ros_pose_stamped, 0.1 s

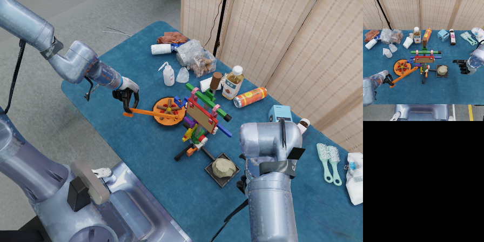R 442 -222 245, 52 63 -58, 6 -70 -71, 47, tips -9 92 123, -22 131 145, -24 79 88, -41 80 80, -57 82 66. L 306 173 203, -29 -57 -77, 69 43 -58, 10, tips -1 99 114, 19 111 145, 19 78 80, 37 82 73, 54 83 64. Camera 181 -221 850, 32 34 -89, 73 -68 0
right_pose: {position: {x: 0.4417, y: -0.2224, z: 0.2446}, orientation: {x: -0.885, y: 0.077, z: -0.260, w: 0.378}}
right_gripper: {position: 0.0469}
right_thumb: {thumb_x: -0.0095, thumb_y: 0.0920, thumb_z: 0.1229}
right_index: {index_x: -0.0219, index_y: 0.1310, index_z: 0.1449}
right_middle: {middle_x: -0.0236, middle_y: 0.0787, middle_z: 0.0881}
right_ring: {ring_x: -0.0413, ring_y: 0.0804, ring_z: 0.0796}
right_little: {little_x: -0.0567, little_y: 0.0825, little_z: 0.0656}
left_pose: {position: {x: 0.3059, y: 0.1730, z: 0.2031}, orientation: {x: -0.414, y: -0.844, z: 0.340, w: 0.008}}
left_gripper: {position: 0.0102}
left_thumb: {thumb_x: -0.0013, thumb_y: 0.0994, thumb_z: 0.1136}
left_index: {index_x: 0.0187, index_y: 0.1108, index_z: 0.1449}
left_middle: {middle_x: 0.0189, middle_y: 0.0778, middle_z: 0.0802}
left_ring: {ring_x: 0.0368, ring_y: 0.0815, ring_z: 0.0734}
left_little: {little_x: 0.0542, little_y: 0.0826, little_z: 0.0644}

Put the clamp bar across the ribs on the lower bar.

right_pose: {position: {x: 0.4493, y: -0.2291, z: 0.2408}, orientation: {x: -0.890, y: 0.043, z: -0.267, w: 0.367}}
right_gripper: {position: 0.0576}
right_thumb: {thumb_x: -0.0096, thumb_y: 0.0916, thumb_z: 0.1235}
right_index: {index_x: -0.0219, index_y: 0.1318, index_z: 0.1450}
right_ring: {ring_x: -0.0412, ring_y: 0.0804, ring_z: 0.0794}
left_pose: {position: {x: 0.3064, y: 0.1941, z: 0.2013}, orientation: {x: -0.410, y: -0.849, z: 0.332, w: 0.005}}
left_gripper: {position: 0.0000}
left_thumb: {thumb_x: -0.0012, thumb_y: 0.0993, thumb_z: 0.1139}
left_index: {index_x: 0.0187, index_y: 0.1109, index_z: 0.1449}
